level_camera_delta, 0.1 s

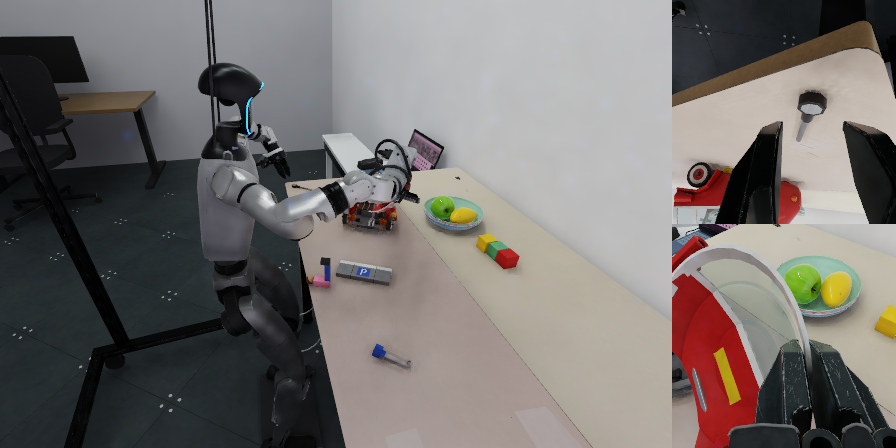R 172 356 746, 50 36 79, 84 5 -55, 3. L -194 541 1236, 43 85 -29, 33 14 93, 32. Camera 587, 0 53 85, 100 0 0

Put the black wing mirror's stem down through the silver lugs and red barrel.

R500500500500500500497 L508500496515508500501
